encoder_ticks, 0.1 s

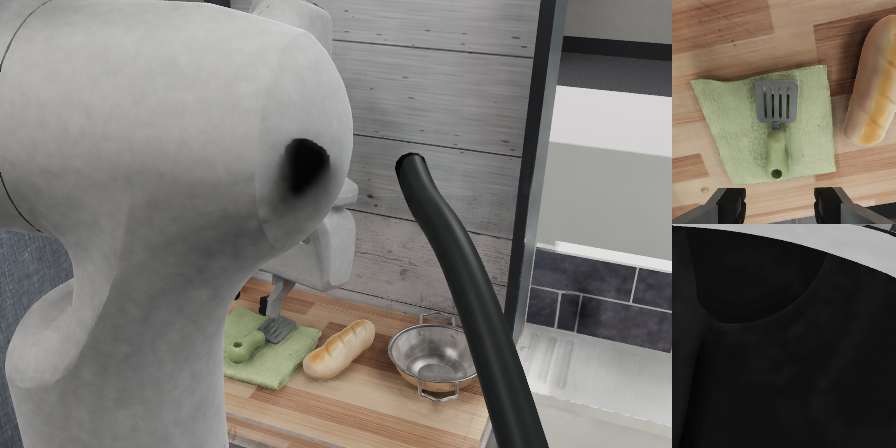R joints 6 7 9 -162 15 153 58, 291 87 75, -28 6 -96, -21 -98 0, 39. Camera -254 -236 463, 83 35 -44, 39 -92 0
2114,2129,2152,205,2214,3790,2709,39

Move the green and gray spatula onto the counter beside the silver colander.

2117,2179,2151,219,2211,3832,2711,36
